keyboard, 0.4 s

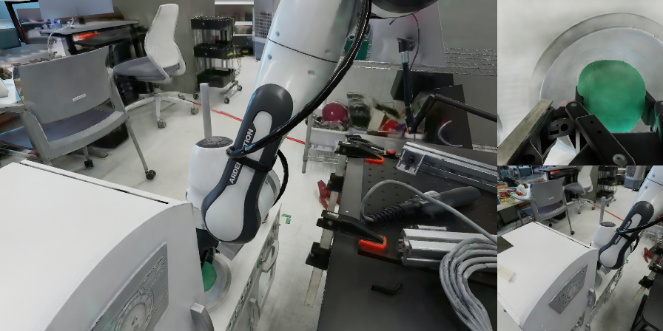R -112 595 435, -14 98 -13, -41 -18 -89, 51. Camera 620, 0 55 84, 100 0 0

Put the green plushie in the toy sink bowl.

> a1 f15 s2 x40
